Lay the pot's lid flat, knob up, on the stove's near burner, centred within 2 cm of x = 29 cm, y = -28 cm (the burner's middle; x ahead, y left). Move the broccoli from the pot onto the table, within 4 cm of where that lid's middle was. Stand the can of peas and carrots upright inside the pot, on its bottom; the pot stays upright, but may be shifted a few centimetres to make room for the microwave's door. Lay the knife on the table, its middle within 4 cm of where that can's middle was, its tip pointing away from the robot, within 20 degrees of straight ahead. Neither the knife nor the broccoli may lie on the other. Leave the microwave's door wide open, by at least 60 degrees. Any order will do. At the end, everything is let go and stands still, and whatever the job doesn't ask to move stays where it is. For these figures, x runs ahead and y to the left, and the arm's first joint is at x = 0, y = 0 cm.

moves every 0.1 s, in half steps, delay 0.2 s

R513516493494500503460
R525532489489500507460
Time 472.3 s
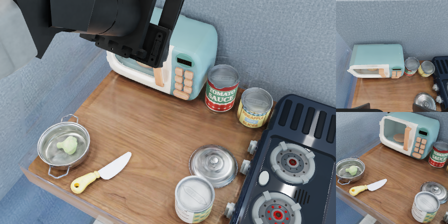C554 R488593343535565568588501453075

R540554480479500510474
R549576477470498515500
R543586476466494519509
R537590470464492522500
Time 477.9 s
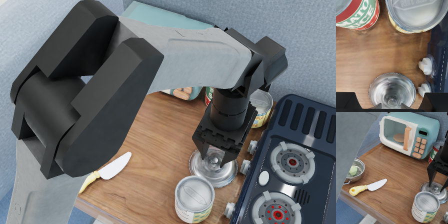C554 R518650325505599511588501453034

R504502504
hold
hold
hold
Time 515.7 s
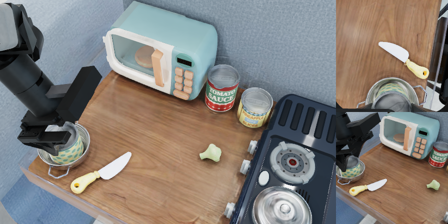C554 R448645335540591487472499404063

R500500502500500500511
hold
hold
hold
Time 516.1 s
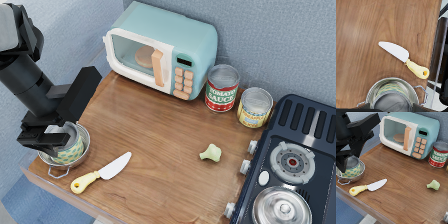C554 R448645335540591487472499404074

hold
R486482503
R469466505
R476428504502496500500
R493396493500496502500
R517406472498484504500
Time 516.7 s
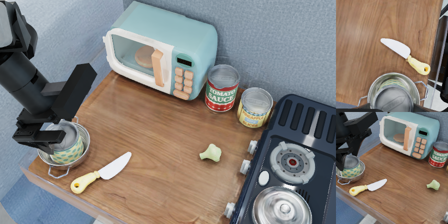C554 R444642337540591491474502403074

R531422455497470506500
R540448442495458508500
R545472436493452507500
R543490438491446507460
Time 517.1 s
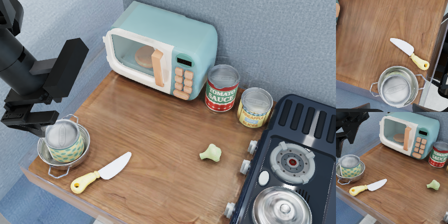C554 R446631336539592499483506402074

R537494452497442510460
R536494463503442512473
R535494467505440513495
R533498469505440513509
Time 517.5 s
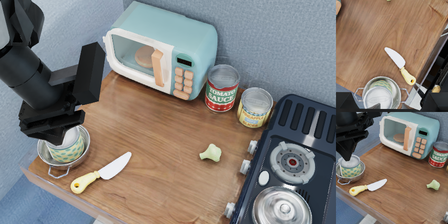C554 R452630327534594502506500400024

R531502471505438513500
R527512473503438512500
R523520476503438510500
R514514485503452506500
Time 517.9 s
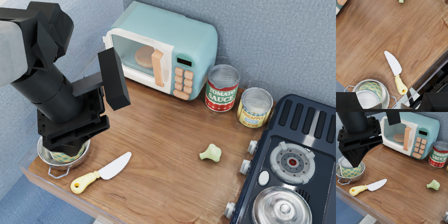C554 R458632321525596510533501406033

R509516493505456507500
R506516499507460507500
R508520497505464507500
R506514497506472505500
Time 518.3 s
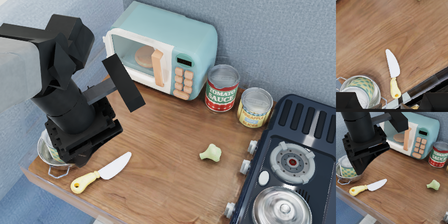C554 R459635319519597514550502413033

R506512499506476503500
R504514498504480502500
R504518496502480502500
R504520496500480504500
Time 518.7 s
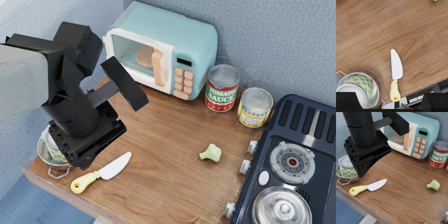C554 R459638319515597517560505420033

R506522497500480504500
R507518495500486504500
R505510494500490502500
R505506494
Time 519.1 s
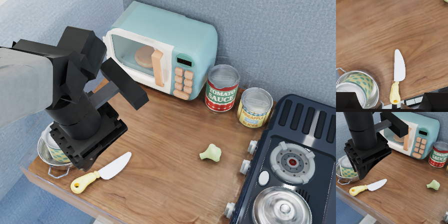C554 R459640319511598518566506425033

R505506494
R505506492
R505506492
R503504492
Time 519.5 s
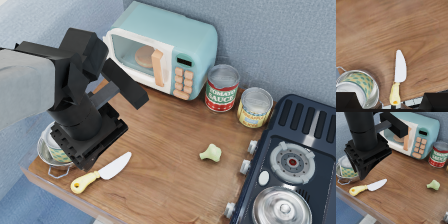C554 R459640320511598519568507427033

R503502494
hold
hold
hold
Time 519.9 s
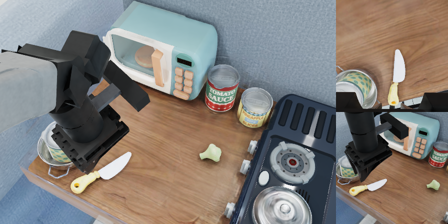C554 R460641319510598518568506427033

hold
R503510506
R505520511
R505532509500502500500
R503540506
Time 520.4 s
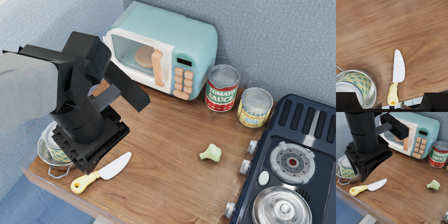C554 R460642319511598518568506427033

R503538506
R503532508
R503522510
R503518510
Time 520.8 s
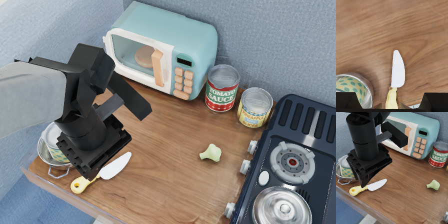C554 R460648318510598516568505427033

R503518508
R501516506
R502516502
R500514502
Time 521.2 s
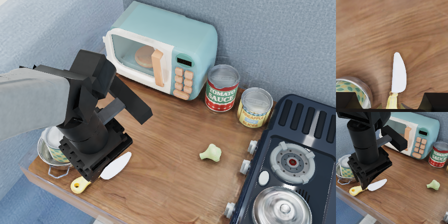C554 R460651319510598518568506427033

R500514502
R500512502
R500508502
R500506502
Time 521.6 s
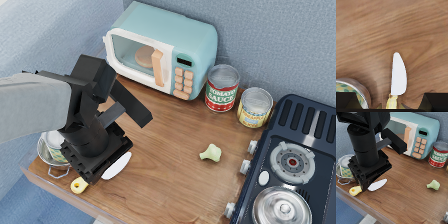C554 R460653319511598518568506427033

R500504502
hold
hold
R500502500500502500467
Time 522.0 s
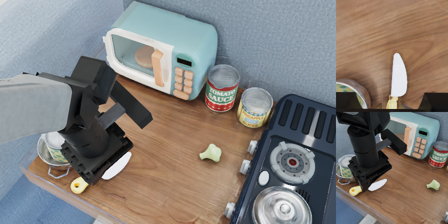C554 R460653319511598519568506427033

R500502500500502500467
R500502500500502500481
R500502500500502500486
R500500500500502500486
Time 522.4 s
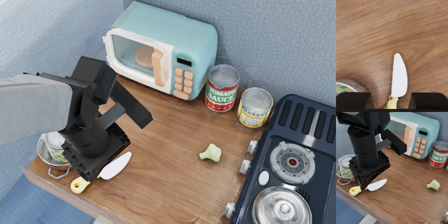C554 R460653319511598519568507427014

R500500500500502500486
R500476500
R500452498
R527440489498494500490
R552430481500486498490
R569434473502478498490
R570450463500470500490
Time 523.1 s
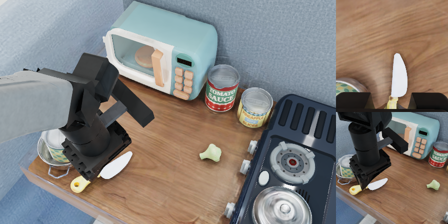C554 R464649319511598518567506426014

R569464459498464502490
R570472461498462502490
R549478473498466502490
R551482475498464502490
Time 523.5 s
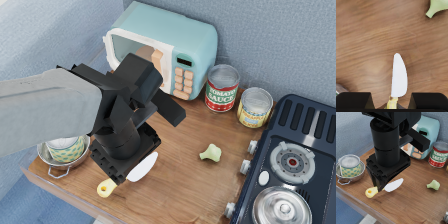C554 R477645313510598520572506431014

R555484471498464504490
R574482467498464502490
R557482476500470502490
R555486477500466502490
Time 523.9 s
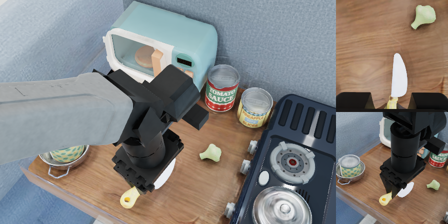C554 R488645308508598520579506439014

R555488475500466502490
R563490472500468502490
R542488482500474502490
R531498489500474502490
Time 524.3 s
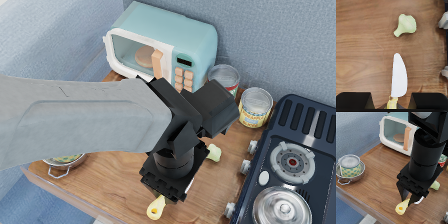C554 R499646303505598520585506448014

R521506492500476504490
R519506492500482504490
R519506496502486500490
R520504502502488496490
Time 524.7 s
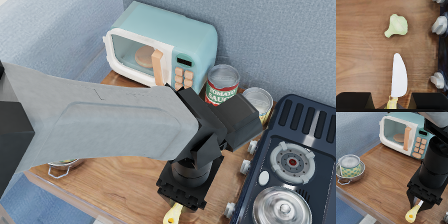C554 R502649301501598519589508455014

R519502506504490496490
R517506508504492496490
R513508507504494496490
R511504507502494496490
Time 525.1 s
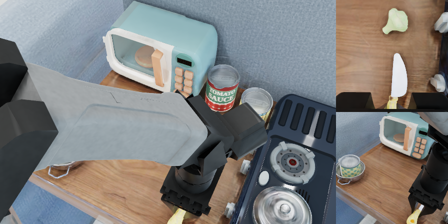C554 R503650300500598519590508457014

R508506505502494498490
R504510502
R504510502
R502510502
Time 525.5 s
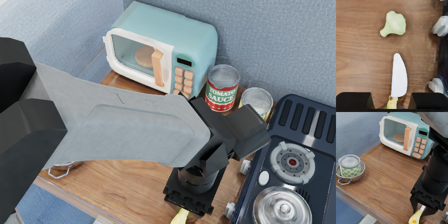C554 R504651301502598520591507458014

R504508502
R504506502
R502504502
hold
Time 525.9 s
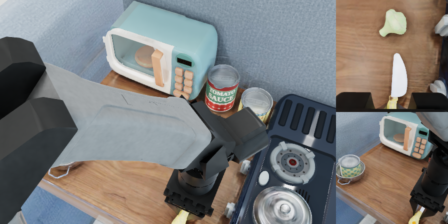C554 R504653301502598520591507459014

hold
hold
R500502500500496500514
R500502500500498500514
R500502500500498500514
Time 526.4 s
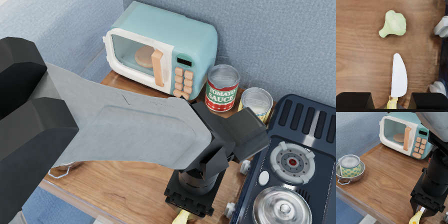C554 R504653301502598521591507459014

hold
hold
hold
hold
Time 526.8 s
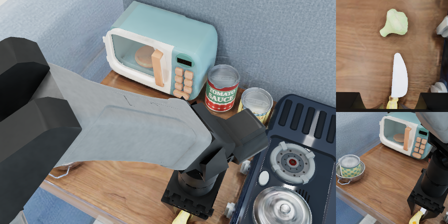C554 R504654301501598520591507460028

R500474502
R500450502
R499408508506502497500
R498366516511502493500
R485356549520504486512
R466368577524504486512
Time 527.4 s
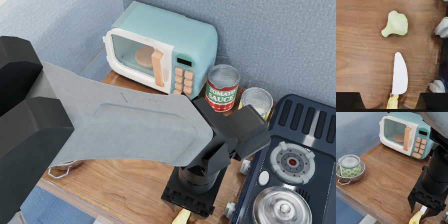C554 R506644303505597524591505460031

R445412587521506492505
R439444588518506498500
R449460583516512498500
R472466557515514495500
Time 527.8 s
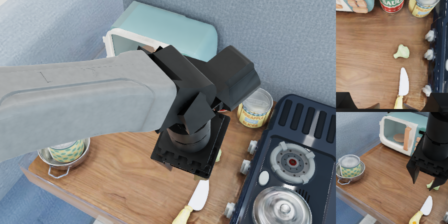C554 R501632314510594533593503463040

R481462564517514490500
R486460575520514484500
R483458589522512480500
R491460571518512482500
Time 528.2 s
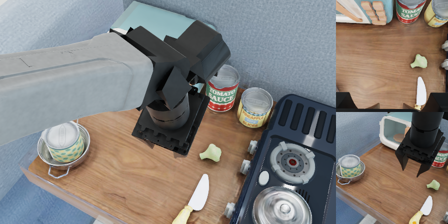C554 R495632324510592537592506460040

R497460570520514482500
R498460574520516480500
R495458588522516478500
R496462574520512482500
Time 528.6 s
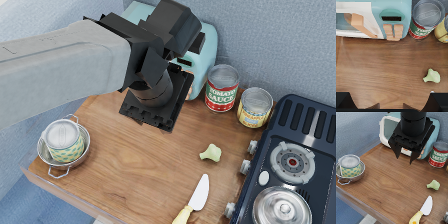C554 R490630334514589543592505460040

R504464575520514484500
R510466575520516484500
R510468579518516484500
R504470577518512486500
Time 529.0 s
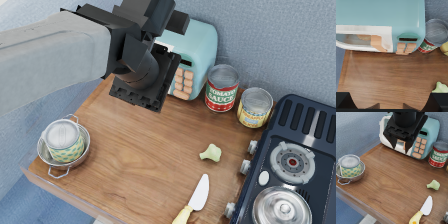C554 R488628344519585549591503459040

R508470563515512487500
R513470552513512487500
R513472546513512489500
R512472543511510489500
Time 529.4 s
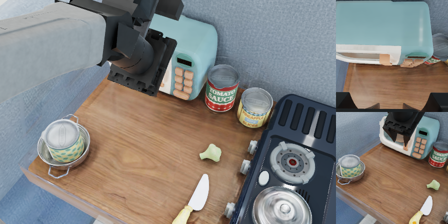C554 R486628352523582553591502458040

R510474539511510491500
R510474539509508491500
R510474537509508491500
R508476537509508491500
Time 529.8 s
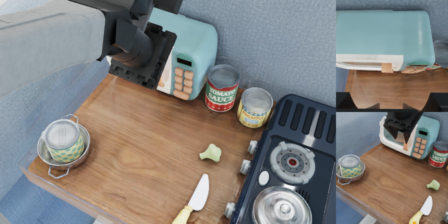C554 R487628356525580555590502457040

R507476531509508493500
R508476525509506493500
R508474521507506493500
R508474519507506493500
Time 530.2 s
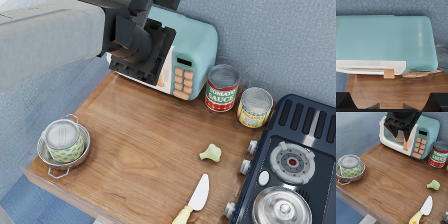C554 R487628358526579556590501456040

R508476519507506495500
R506476519507506495500
R504480517505506494500
R503488508502504496500
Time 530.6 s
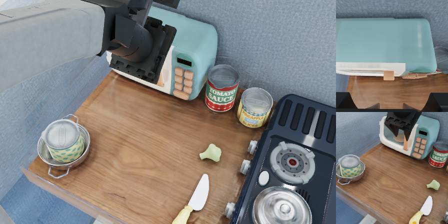C554 R487626360528578557589501455040

hold
R502502498
hold
hold
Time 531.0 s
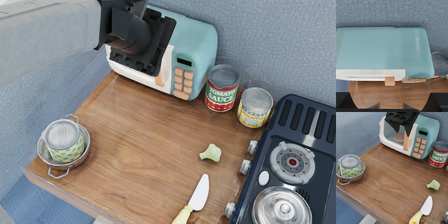C554 R488624361530576557589500454040

hold
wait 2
R503512512500500502494
R508520523500500500494
R508522525
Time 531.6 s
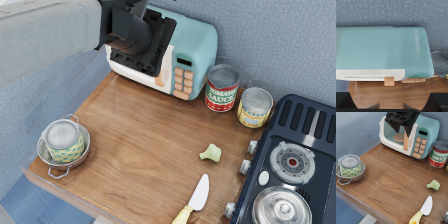C554 R488625361530576557589500454035

R508518525
R507508527
R509502529
R507500527
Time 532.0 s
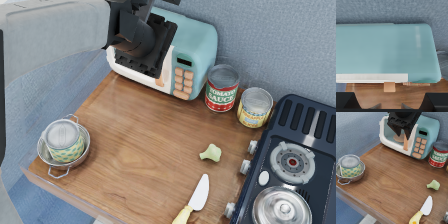C554 R489629364529578555589499454034

R508500523
R504500519
R504500519
R504502517
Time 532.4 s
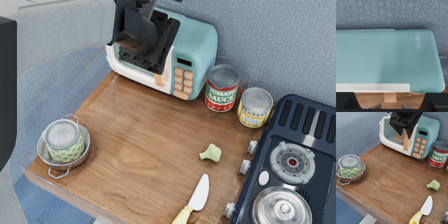C554 R490630367530577556589500453034

R504502517
R505502515
R503500510
R501498508
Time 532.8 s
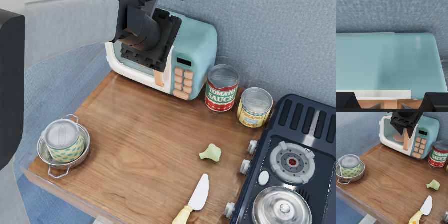C554 R491631369530577556588500453034

R501498506
R499498506
R500498504
hold
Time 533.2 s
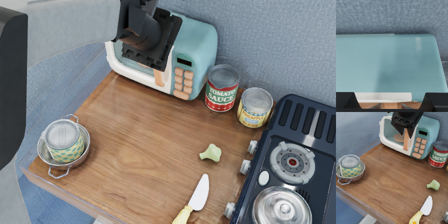C554 R491630370530577557588500453034

hold
hold
hold
hold
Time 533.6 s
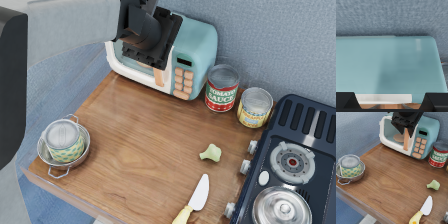C554 R491630370530576557589500454034

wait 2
R500500498500500502495
R500500498500500502495
R500502498500500502490
R500500500500500502490
R500500500500500502490
R498500500500500502490
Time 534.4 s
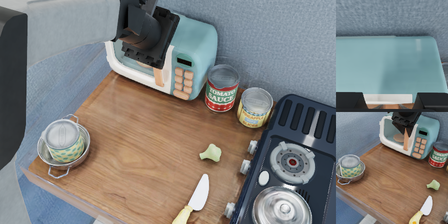C554 R491630370531576557588499453020

R498500500500500502495
R500500500500500502491
R500500500500500502495
R500500500500500500495
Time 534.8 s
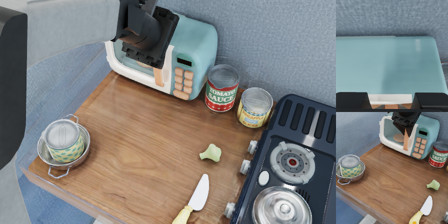C554 R491630370531576557588499453019

R496502498500502500495
R493504493500506500505
R491504487500510502500
R488504483500516502500
R482504478500522502500
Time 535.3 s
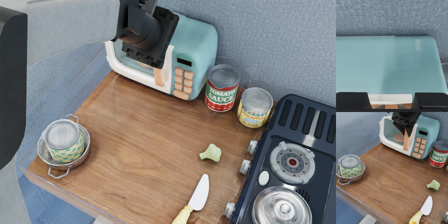C554 R491630370531576557588499453019

R477506471500526502500
R471506465502530504500
R468504459501534506500
R464506458501534506500
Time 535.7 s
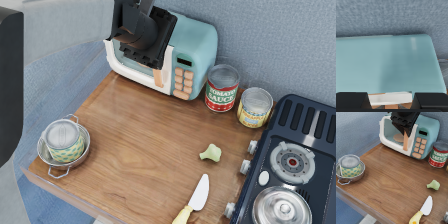C554 R491630369537576554584497446019

R462504458501536506500
R462504460501536506500
R460504460501536506500
R458504462502534504500
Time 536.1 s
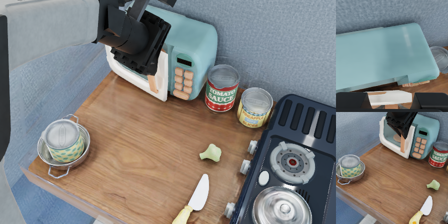C554 R487630365545576547575497434019

R457504463504534504500
R457504465504534504500
R457504467504532504500
R457504469504532504500
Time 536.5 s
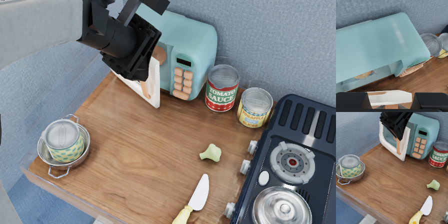C554 R483630362552576539563496422019

R455504471504532504500
R454504473503532506500
R454504475503532506500
R454504479501530506500
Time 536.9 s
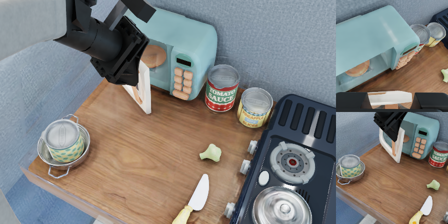C554 R479630359559574531550497414019

R455504483501530506500
R459502488504532504500
R461504488504532502500
R461504490504532502500
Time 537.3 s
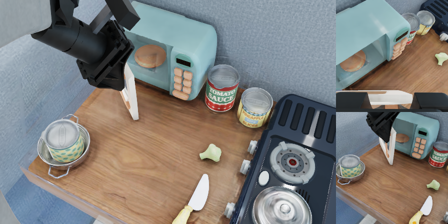C554 R473630356561576523538497407019

R461502492504532500500
R462502494504532500500
R462504496504532500500
R462504496504532500500
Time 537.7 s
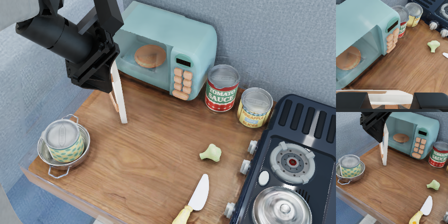C554 R467630355564576512522497402018

R464504498506532501500
R464504500506532501500
R464504502506532499500
R466504503504532498500
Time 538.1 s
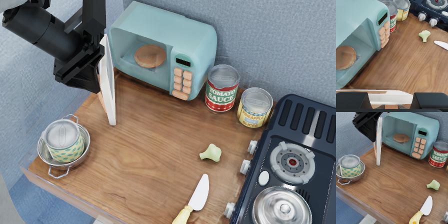C554 R462630355565576503509497400018

R470504503506528499500
R474504503506524501500
R478504504506522501500
R477504506506522501500
